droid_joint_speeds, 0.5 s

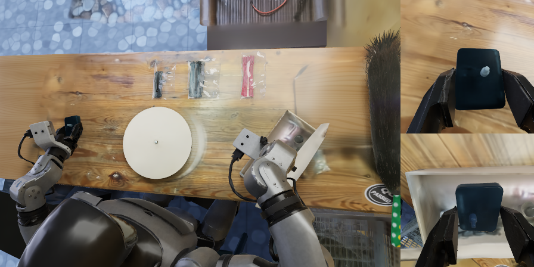R joints -111 -76 101 -20 48 59 53, 255 -188 64, 0 0 -100, 98 -22 0, 45. L joints 44 33 74 -45 -97 61 31, 128 364 61, 67 41 -62, 55 -84 4, 47. Camera 221 -146 708, 5 22 -97, 39 -90 -19

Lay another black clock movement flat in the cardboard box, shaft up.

[0.09, 0.01, -0.01, -0.04, 0.05, 0.00, -0.14, 0.62, -0.13, 0.05, -0.14, -0.07, 0.03, -0.01, 0.01, 0.62]
